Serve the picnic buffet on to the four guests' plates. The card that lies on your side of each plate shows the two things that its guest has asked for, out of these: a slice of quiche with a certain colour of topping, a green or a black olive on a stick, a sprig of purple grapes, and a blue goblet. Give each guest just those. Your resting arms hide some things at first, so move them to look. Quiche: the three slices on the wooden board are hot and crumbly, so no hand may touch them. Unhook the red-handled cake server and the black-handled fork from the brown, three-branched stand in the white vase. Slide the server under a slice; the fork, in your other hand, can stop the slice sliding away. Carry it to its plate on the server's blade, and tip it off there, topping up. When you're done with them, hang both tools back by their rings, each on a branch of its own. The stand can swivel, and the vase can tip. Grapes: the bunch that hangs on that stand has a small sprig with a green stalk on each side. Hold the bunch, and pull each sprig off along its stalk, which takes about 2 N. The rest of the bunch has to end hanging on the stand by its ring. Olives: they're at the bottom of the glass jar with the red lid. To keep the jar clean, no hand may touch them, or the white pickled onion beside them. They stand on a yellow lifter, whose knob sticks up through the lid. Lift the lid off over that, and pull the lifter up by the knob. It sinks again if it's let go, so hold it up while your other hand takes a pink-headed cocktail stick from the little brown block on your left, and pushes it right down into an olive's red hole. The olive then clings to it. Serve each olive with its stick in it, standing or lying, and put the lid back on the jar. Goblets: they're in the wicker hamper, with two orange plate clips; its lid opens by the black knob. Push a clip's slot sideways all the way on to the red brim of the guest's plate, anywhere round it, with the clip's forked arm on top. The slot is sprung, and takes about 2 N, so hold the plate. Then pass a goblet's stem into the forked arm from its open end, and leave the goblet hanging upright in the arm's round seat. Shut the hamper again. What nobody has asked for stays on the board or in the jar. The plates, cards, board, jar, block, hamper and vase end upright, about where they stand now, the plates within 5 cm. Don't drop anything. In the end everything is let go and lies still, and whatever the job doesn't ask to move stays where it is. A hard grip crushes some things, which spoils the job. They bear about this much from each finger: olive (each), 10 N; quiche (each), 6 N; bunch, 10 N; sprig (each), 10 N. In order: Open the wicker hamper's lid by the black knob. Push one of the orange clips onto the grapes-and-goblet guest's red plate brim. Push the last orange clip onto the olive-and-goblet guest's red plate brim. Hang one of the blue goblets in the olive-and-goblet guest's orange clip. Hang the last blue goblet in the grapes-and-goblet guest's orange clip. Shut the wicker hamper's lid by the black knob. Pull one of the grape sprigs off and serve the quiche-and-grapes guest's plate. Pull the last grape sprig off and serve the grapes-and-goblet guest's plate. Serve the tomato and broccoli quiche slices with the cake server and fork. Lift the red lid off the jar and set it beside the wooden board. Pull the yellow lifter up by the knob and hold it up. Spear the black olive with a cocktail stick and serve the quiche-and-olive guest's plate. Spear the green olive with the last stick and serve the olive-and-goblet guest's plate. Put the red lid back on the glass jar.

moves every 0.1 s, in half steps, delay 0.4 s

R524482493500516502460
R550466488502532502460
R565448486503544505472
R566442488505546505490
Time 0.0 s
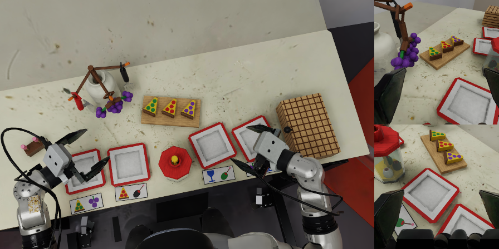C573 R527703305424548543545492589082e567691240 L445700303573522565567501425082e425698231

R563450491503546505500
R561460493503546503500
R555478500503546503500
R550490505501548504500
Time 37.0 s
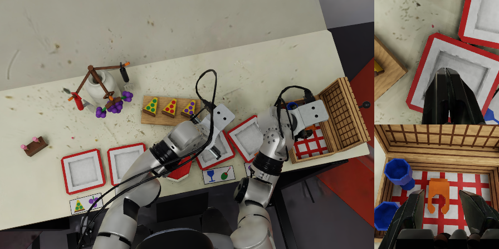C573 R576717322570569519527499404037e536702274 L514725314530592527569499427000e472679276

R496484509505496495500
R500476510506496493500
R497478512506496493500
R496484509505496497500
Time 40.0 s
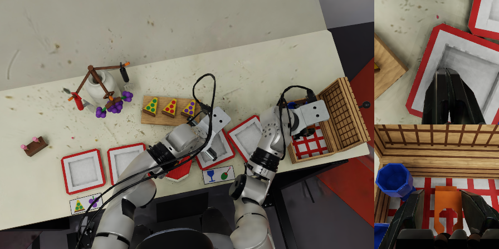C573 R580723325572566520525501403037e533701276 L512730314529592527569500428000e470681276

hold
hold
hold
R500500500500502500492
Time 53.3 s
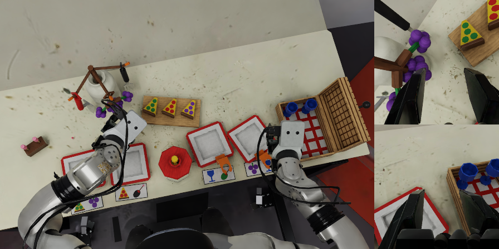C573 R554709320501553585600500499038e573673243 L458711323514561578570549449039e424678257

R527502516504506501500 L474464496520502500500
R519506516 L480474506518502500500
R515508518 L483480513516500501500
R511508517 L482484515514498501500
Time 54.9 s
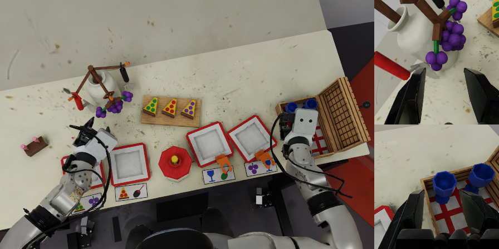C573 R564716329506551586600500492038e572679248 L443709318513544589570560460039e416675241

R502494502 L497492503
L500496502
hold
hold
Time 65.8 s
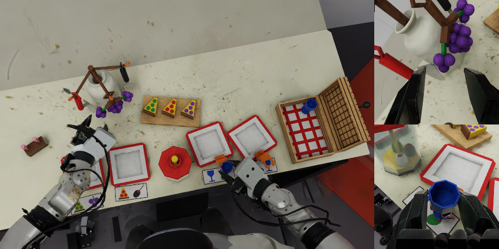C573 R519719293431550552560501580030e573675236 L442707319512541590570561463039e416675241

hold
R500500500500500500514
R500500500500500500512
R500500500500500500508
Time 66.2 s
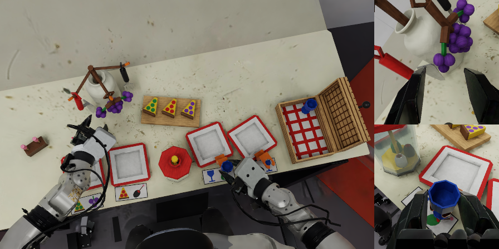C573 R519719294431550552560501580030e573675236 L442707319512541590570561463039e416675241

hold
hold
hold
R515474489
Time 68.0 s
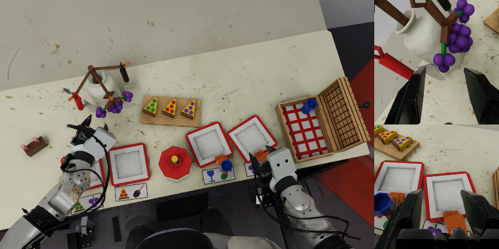C573 R540708303463549579591500542041e572666229 L442707319512541590570561463039e416675241

R558508535496548501500
R558508533496548501500
R558508533496548499500
R558508533498548500500
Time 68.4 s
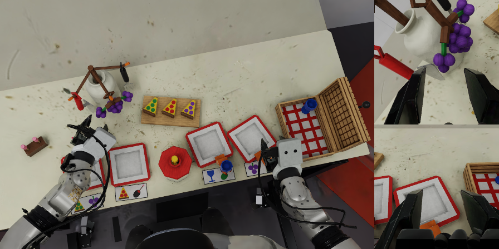C573 R548707311486548587599500516041e573669233 L442707319512541590570561463039e416675241

R558510533496548499500
R561510532496548499500
R561510532496548499500
R561510530496548499500
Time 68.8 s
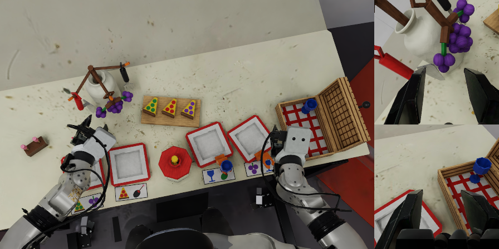C573 R557707318509548587599501489041e573672241 L442707319512541590570561463039e416675241

R558512527496544499500
R543512518496532499500
R534518514496520499500
R524520513498512500500
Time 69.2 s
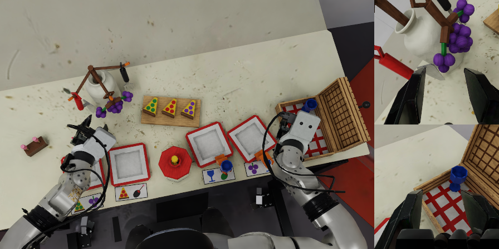C573 R566707325533548582593501462041e572677249 L442707319512541590570561463039e416675241

R521518515500508498500
R515510516
R513506515503504497500
R511504515
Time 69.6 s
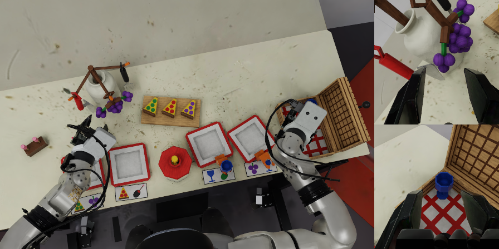C573 R572710329546550574585501447041e570680255 L442707319512541590570561463039e416675241

R511504515
R511504515502504498500
R509500514
R506498510
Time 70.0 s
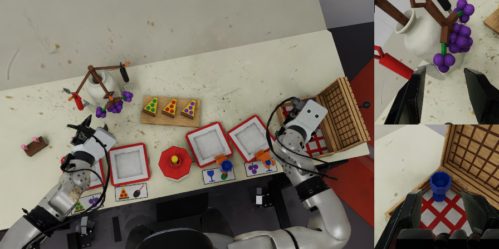C573 R575713331549550572583500444041e569683257 L442707319512541590570561463039e416675241

R503494507
R500492508
R500490508
R500490508
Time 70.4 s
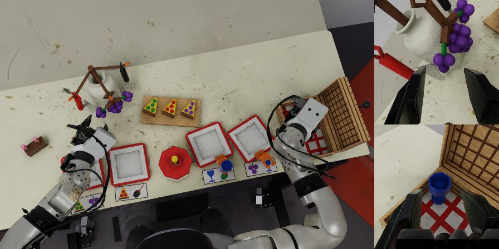C573 R576715332550550570582500442041e568684258 L442707319512541590570561463039e416675241

R501492504
R502494502
R500496502
hold
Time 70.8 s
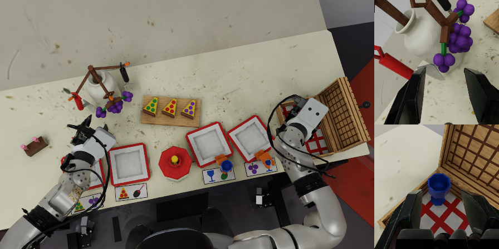C573 R576715332550550571582499442041e567684258 L442707319512541590570561463039e416675241

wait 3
R501504504
R504508509
R508512510502500500500
R508518508
R507518508
R507516508
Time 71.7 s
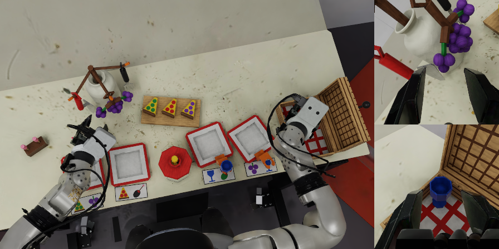C573 R576714333550549571582500442041e567684259 L442707319512541590570561463039e416675241

R507516508
R508516508
R508516508
R508516508
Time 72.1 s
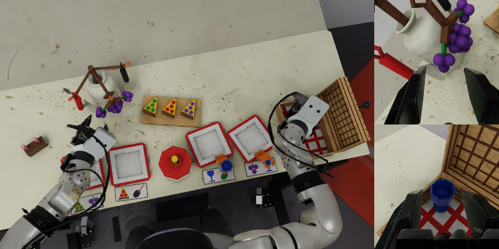C573 R577716335550548572582501442041e566686260 L442707319512541590570561463039e416675241

R508516510
R507514508
R505510503
R502506500
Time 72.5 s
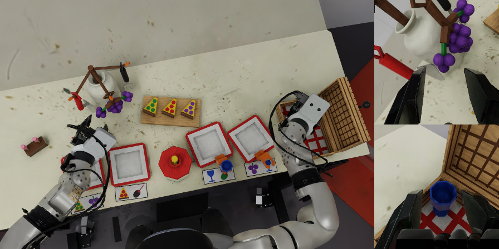C573 R579718337550548572582501442041e565687261 L442707319512541590570561463039e416675241

R500504500
R498504500
R498504500
hold
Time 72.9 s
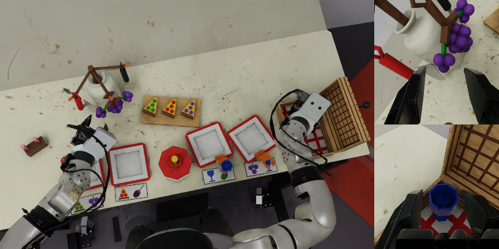C573 R580720338550548572582501442041e564688263 L442707319512541590570561463039e416675241

hold
hold
R500500500500498502495
R500500500500500502495
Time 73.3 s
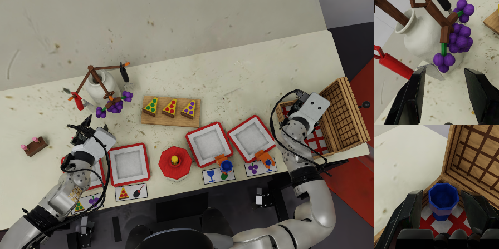C573 R580720338550548572582501442041e564688263 L442707319512541590570561463039e416675241

R500500498500500500490
R502500498500500500490
R502498498500500500490
R502498500500500500490
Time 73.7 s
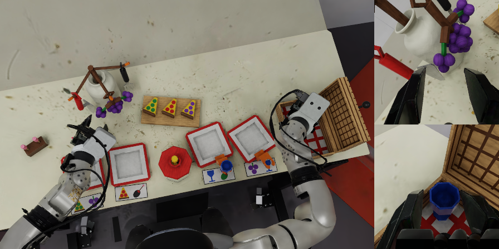C573 R579720338549549572582501443038e564688263 L442707319512541590570561463039e416675241

R502498498500500500490
R500500500500500500495
R500500500500500500495
R500466498500500500495
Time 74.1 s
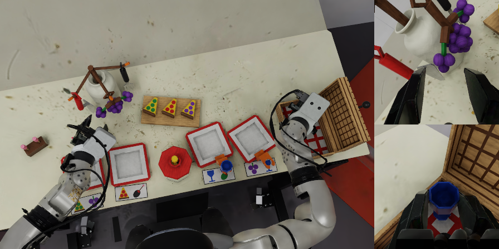C573 R580720338549549572582501443028e564688263 L442707319512541590570561463039e416675241

R499434496500500500505
R506430471
R510452447
R511464439502498502500
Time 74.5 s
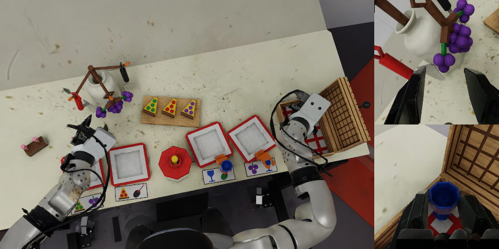C573 R580720338550549572582501443028e565687262 L442707319512541590570561463039e416675241

R490466444507492506500
R474472441507486504500
R464476439509484504500
R453476445510480502500e503496429
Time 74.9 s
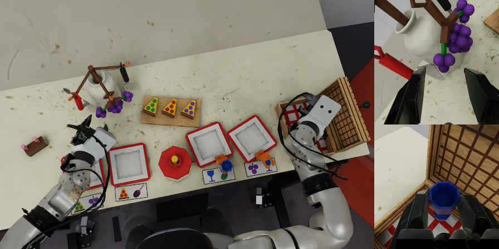C573 R583711331551550570582498443028e570680256 L442707319512541590570561463039e416675241

R445478451512480503500e497506432
R442486446508478500500
R461488465504484499500
R461492463504484499500
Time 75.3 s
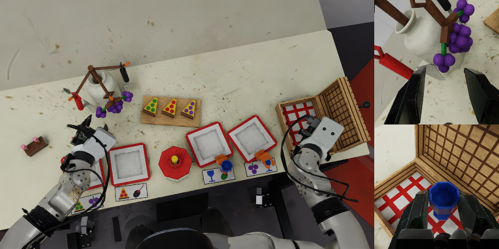C573 R580710318545552573586498448028e573674244 L442707319512541590570561463039e416675241

R457496454504484499500
R451502436502482500500
R462496459502486498500
R462498461502486498500
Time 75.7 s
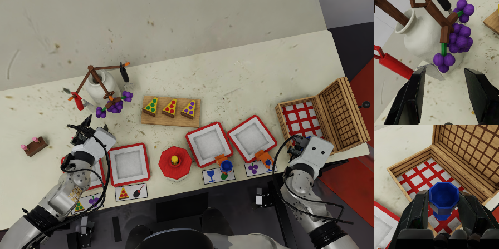C573 R571708309536550579591501459028e572674233 L442707319512541590570561463039e416675241

R460504456502484500500
R458510448498486502500
R462506457500486500500
R472506469500490500500
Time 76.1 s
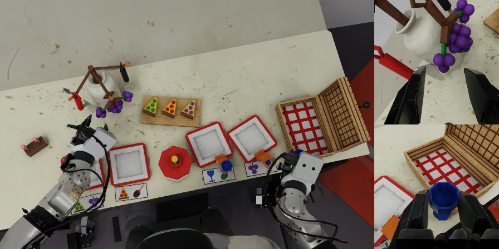C573 R564708301528549583594501467028e570673225 L442707319512541590570561463039e416675241

R482516482
R485524493e503506507
R491528494e506508511
R496530491494502501500
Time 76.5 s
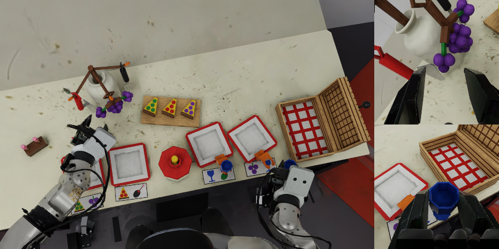C573 R557708294521548585597501475028e567672219 L442707319512541590570561463039e416675241

R498526491
R495526493
R496526491
R498524489
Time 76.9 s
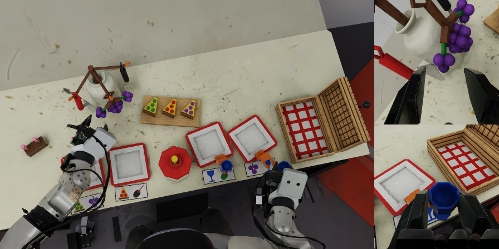C573 R555710294519547586598501478028e567673219 L442707319512541590570561463039e416675241

R501520488
R501516488
R501512488e502494500
R500510490e502492500
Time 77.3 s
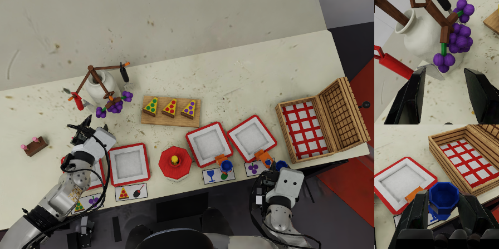C573 R554713295518547587598501479028e568675220 L442707319512541590570561463039e416675241

R500508490
R503510488
R502508490
R501504496
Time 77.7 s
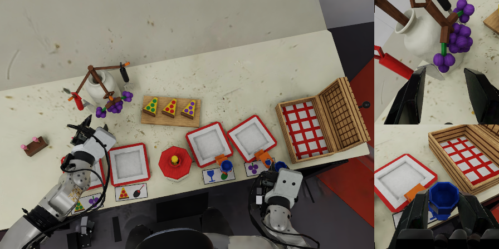C573 R553714295519547586598500479028e567676221 L442707319512541590570561463039e416675241

hold
hold
hold
hold
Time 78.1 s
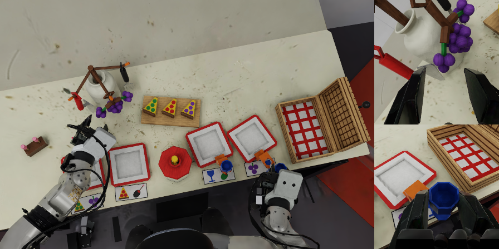C573 R554715294519549585597501478028e568675221 L442707319512541590570561463039e416675241

R495502503500498502500
R490502506
R486504509501498504500
R488504508
R490504508
R492504508
R490502510e509504524
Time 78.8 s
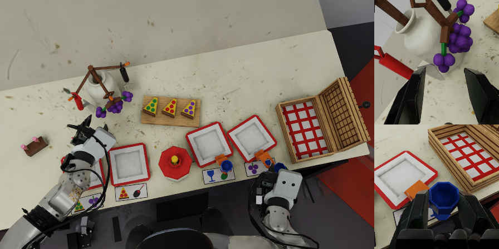C573 R553715295518548586598502478028e568676221 L442707319512541590570561463039e416675241

R492502510e510502527
R491502512
R493502513
R491504512
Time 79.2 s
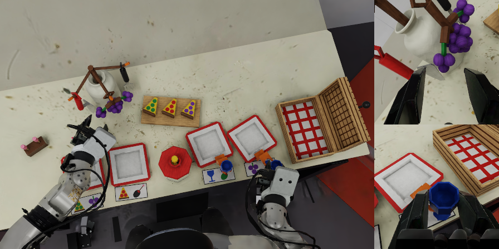C573 R551715296518548586598503478028e568678223 L442707319512541590570561463039e416675241

R492508510
R494508507
R497512503
R500516500
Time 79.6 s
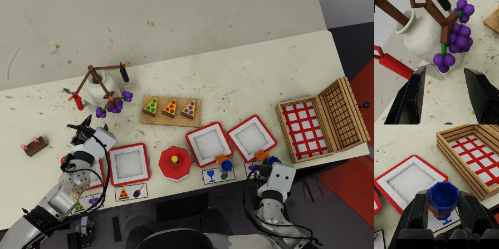C573 R549715298517548586598503478028e569679227 L442707319512541590570561463039e416675241

R500514502
R500508502e503500507
Re504496509
hold
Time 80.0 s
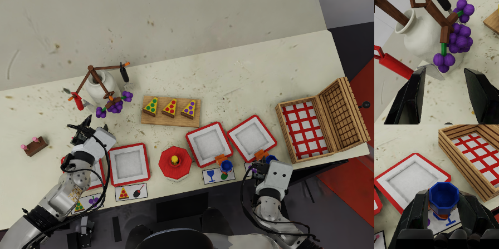C573 R549717299518549585597503478028e569681228 L442707319512541590570561463039e416675241

R500496502
R499496504
R499496504
R499496504
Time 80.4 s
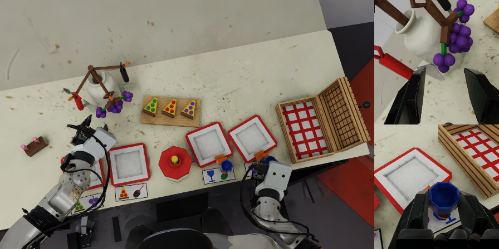C573 R549719299518550585598503478028e569682229 L442707319512541590570561463039e416675241

R500498500
hold
R500498502502500500514
R498498502502500500514
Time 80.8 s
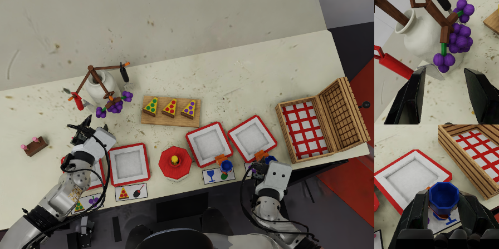C573 R549719299518549585598503478028e569681229 L442707319512541590570561463039e416675241

R498498500502500500510
R500500500
hold
hold
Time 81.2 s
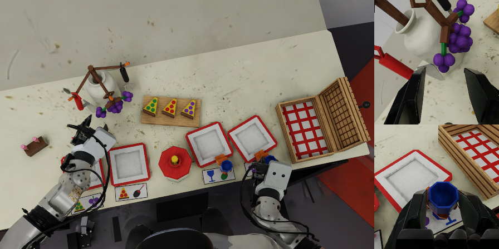C573 R549718299518549585598503478036e569681229 L442707319512541590570561463039e416675241

hold
R495474478
R491446459
R516440483
R542450522506500499500
R544470532506502499500
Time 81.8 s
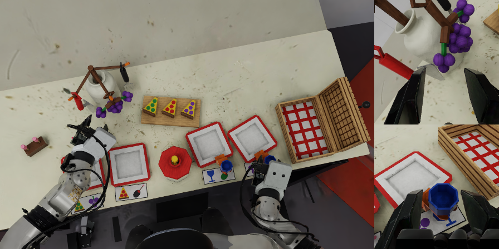C573 R549718299518549586598503478041e569680229 L442707319512541590570561463039e416675241

R550486542506504499500
R555496549504504499500
R567502558502506498500
R553500540
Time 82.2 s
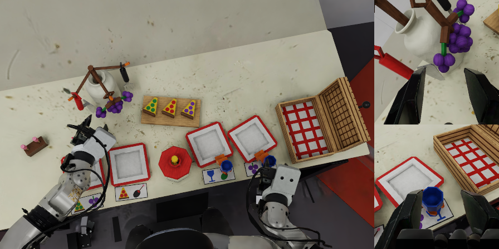C573 R552710296518549585598502478041e571671227 L442707319512541590570561463039e416675241

R554474553504508499500
R556448570507510495500
R556414582510512494500
R551394575509516496500
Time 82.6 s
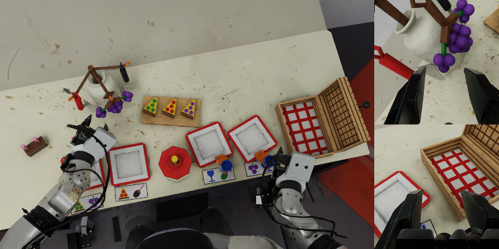C573 R561710304519548586597502477041e572669231 L442707319512541590570561463039e416675241

R559406550509512498500
R571426530508510500500
R582442516506508499500
R587456507506506499500
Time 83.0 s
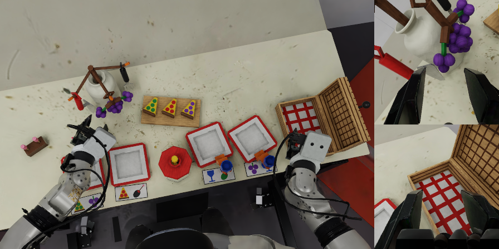C573 R568702315524545586596501473041e573666236 L442707319512541590570561463039e416675241

R586468499504504499500
R581476493504504499500
R568478497505504497500
R548482498505504497500e500514498
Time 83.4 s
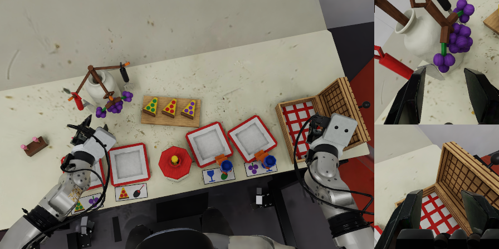C573 R579692320528543586595500469041e573663237 L442707319512541590570561463039e416675241

R538490504e501514504
R533496509
R535504510
R528498510
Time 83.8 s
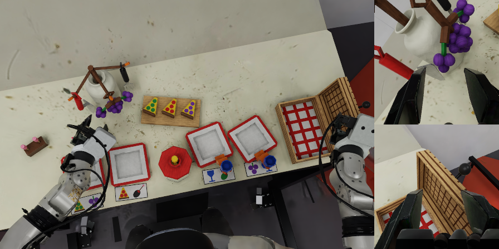C573 R590690319529543586595501468041e573663236 L442707319512541590570561463039e416675241

R526496510
R522494511
R522492511
R522492511
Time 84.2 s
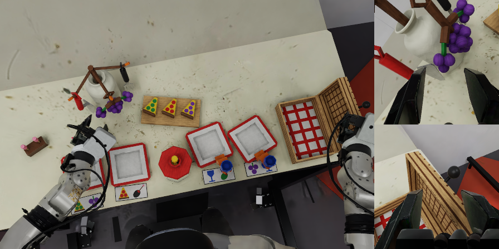C573 R594691320529543585595500468041e574665237 L442707319512541590570561463039e416675241

R521492509
R515490507
R509488504
R507484506
